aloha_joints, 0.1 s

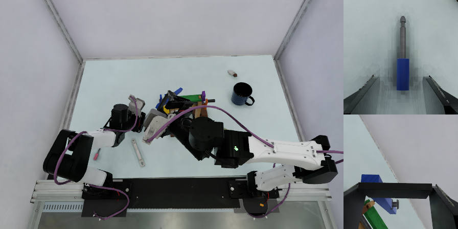R joints 85 74 80 -7 44 -46, 162 43 431, 76 65 0, 45 -52 73, 56. L joints -16 84 24 24 10 8, 321 183 31, 71 -41 -57, -50 -87 0, 38. Camera -185 7 961, 50 2 -87, 0 -100 -3
[-0.285, 1.463, 0.419, 0.421, 0.181, 0.139, 0.44, 1.488, 1.296, 1.403, -0.122, 0.774, -0.804, 0.65]

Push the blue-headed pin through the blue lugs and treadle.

[-0.294, 1.501, 0.403, 0.484, 0.179, 0.136, 0.44, 1.488, 1.296, 1.403, -0.122, 0.774, -0.804, 0.18]
